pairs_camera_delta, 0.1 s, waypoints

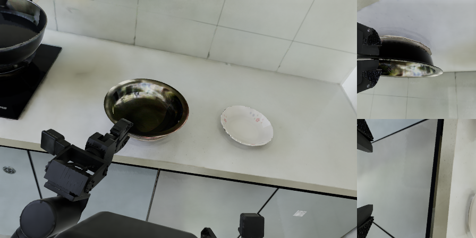R 127 309 831, -14 -15 98, 99 5 15, 82. L -148 32 826, 32 -36 88, 30 -84 -45, 9. Camera 703, 19 -69 -70

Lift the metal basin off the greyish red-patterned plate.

L: position x=+2 y=-13 z=-11 rotation rx=-0.5 ry=-0.1 rz=+0.2 grip=-9
